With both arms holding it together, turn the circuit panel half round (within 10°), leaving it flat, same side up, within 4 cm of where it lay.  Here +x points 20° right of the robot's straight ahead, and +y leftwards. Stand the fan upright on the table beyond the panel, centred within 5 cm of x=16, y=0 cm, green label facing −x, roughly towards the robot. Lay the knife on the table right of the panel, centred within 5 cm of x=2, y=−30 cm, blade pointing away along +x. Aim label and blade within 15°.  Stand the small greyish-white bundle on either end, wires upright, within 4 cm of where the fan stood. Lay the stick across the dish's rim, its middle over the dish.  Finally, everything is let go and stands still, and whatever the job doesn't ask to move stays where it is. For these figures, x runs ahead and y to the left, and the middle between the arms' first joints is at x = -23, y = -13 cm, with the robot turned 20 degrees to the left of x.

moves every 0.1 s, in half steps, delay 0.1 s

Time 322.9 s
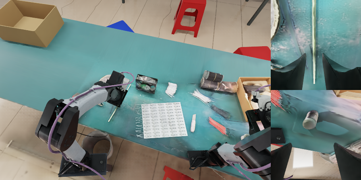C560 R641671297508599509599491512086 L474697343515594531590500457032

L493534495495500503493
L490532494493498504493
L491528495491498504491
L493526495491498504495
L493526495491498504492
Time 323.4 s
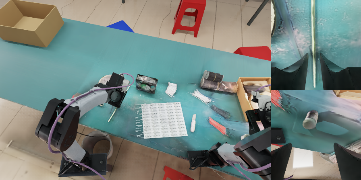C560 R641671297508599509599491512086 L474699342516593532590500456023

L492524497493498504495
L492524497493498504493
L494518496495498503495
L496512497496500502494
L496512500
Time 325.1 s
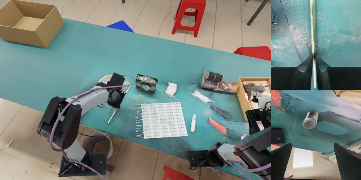C560 R641671297508599509599491512086 L474700339514596525589498455006

L503420521513498498495
L506416526516498497495
L506428526517498494495
L505442524515498495495
L502454519513500496495
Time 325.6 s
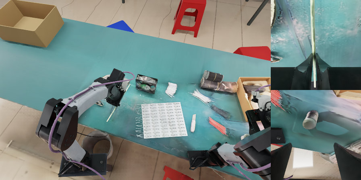C560 R641671297508599509599491512086 L474693339513596523589499455006

L504456518513500496495
L504456518513498496495
L502456519513498496495
L503462516512498497495
L501476511508500498495
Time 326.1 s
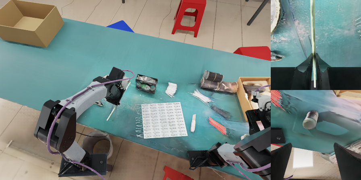C560 R641671297508599509599491512086 L474690341515595526589499455006

L497492504
hold
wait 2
L485492520500492500495
L474482542500486500495
L458476574500476500495
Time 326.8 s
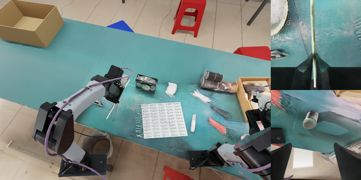C560 R641671297508599509599491512086 L473686343514595529590499457006

L449484592498472501495
L441512598493468504495
L439532599493466504495
L454552576492472502495
L471564550492478502495
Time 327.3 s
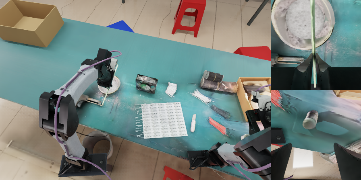C560 R641671297508599509599491512086 L461681363508594534597501476006

L489560523493488499495
L502550513495492498495
L502540504495494498495
L504542498493496499495
L502544495491496500495
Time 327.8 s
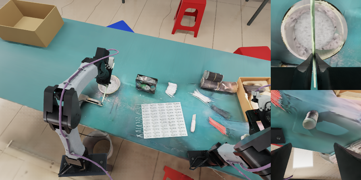C560 R641671297508599509599491512086 L458685369506593535598501482006

L502544490489496501495
L502544490489496501495
L502544490489496501495
L502544490489496501495
L502542490489496501495
L501536488491498500495
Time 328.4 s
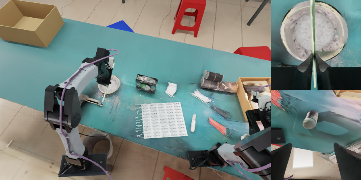C560 R641671297508599509599491512086 L458687369505594534598501482006

L500522491494498501495
L502508495
L502502499
hold
hold
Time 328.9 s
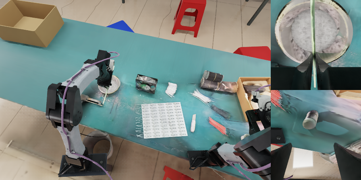C560 R641671297508599509599491512086 L458691368505595531599501484006

L500504500
L500506500
L500506500500500500514
L500506500
L499504498500500500507
hold
L499500498500500500508
L500494500500500500510
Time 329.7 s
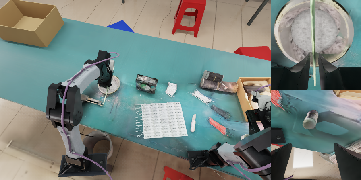C560 R641671297508599509599491512086 L458691368504595531599501484017

L500480500500500500507
L501466502
L501442506
L503420516508500498500
L503410514510500497500
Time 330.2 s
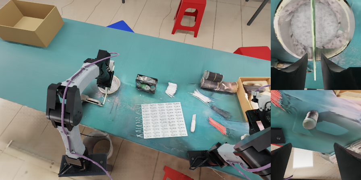C560 R641671297508599509599491512086 L458689365504596527599501484026

L501406506510500497500
L493402477510502497521
L484398450512504497521
L478396426512506497527
L470408410510506497516
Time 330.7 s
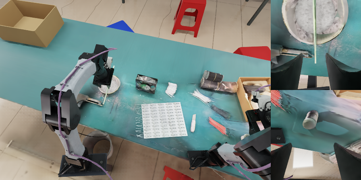C560 R641671297508599509599491512086 L456677360503597525599501484050

L467424405505508497524
L467432400502508499516
L472440416504508498518
L479448430505508497510
L488464457505508496506
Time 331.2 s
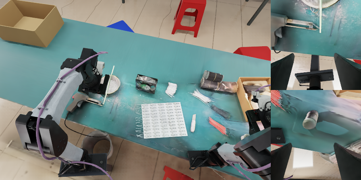C560 R641671297508599509599491512086 L450664341502597525598502483084

L496476478505508496500
L501484488505506496500
L502486490503506496500
L502484490505506496500
L503482492505506496500
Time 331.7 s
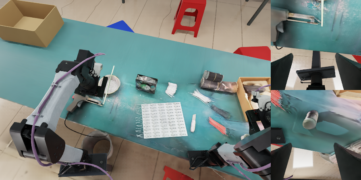C560 R641671297508599509599491512086 L448663338502597525598502482086

L503484492505504496500
L502490495
L501496497
hold
hold
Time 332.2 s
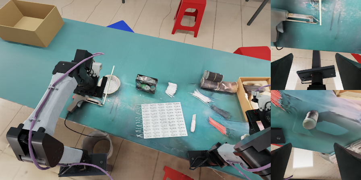C560 R641671297508599509599491512086 L449660337505596527598501480086

hold
hold
hold
hold
hold
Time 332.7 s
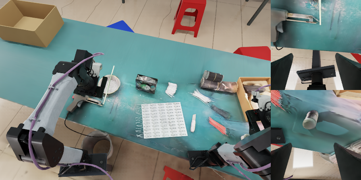C560 R641671297508599509599491512086 L449660337505596527598501479086

hold
hold
hold
hold
hold
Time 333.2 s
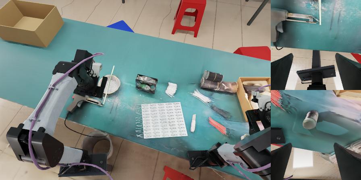C560 R641671297508599509599491512086 L449660337505596527598501479086

hold
hold
hold
hold
hold
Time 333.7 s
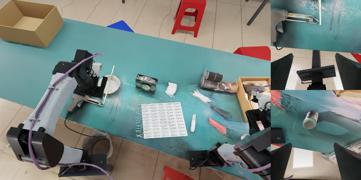C560 R641671297508599509599491512086 L449660337505596527598501479086

done
